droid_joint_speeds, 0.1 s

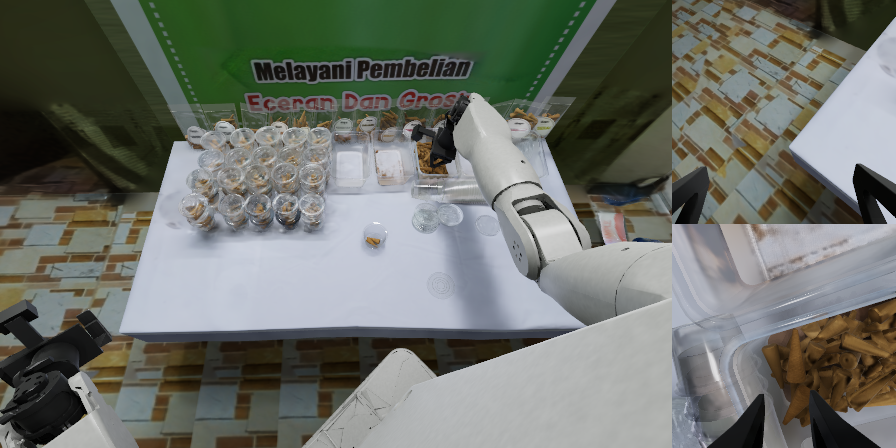R joints -13 -27 -30 53 60 -18 75, 473 -685 99, 14 9 -99, 49 -87 -1, 27. L joints -3 11 0 -109 1 54 1, 603 281 308, 79 6 -61, -3 -99 -14, 89. Torso joints -532. Base. Head -43 60. Camera 183 3 912, 36 -33 -87, -68 -73 -1

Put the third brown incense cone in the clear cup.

[-0.08, -0.02, 0.01, -0.20, 0.00, 0.07, -0.11, 0.70, 0.00, 0.00, 0.00, 0.00, 0.00, 0.00, 0.00, 0.01, 0.000, 0.000, 0.000, 0.00, 0.00, 0.00]
